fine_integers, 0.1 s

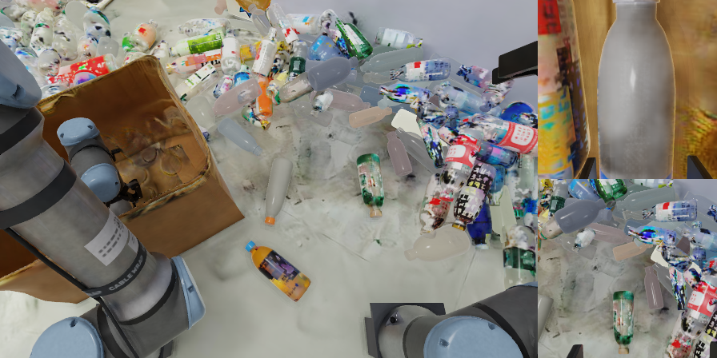R 372 -356 595, 43 0 -90, 2 -100 0, 88. L 329 427 71, -30 4 -95, 50 -84 -19, 68. Camera 74 6 937, 38 0 -92, 0 -100 0
37198,-35572,59540,30633,257,6946,8756,32917,42706,7074,-28706,-8268,4239,6771

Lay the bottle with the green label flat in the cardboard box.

37199,-35572,59543,30633,257,6947,8760,33703,39301,15932,-29124,-7945,3738,6748
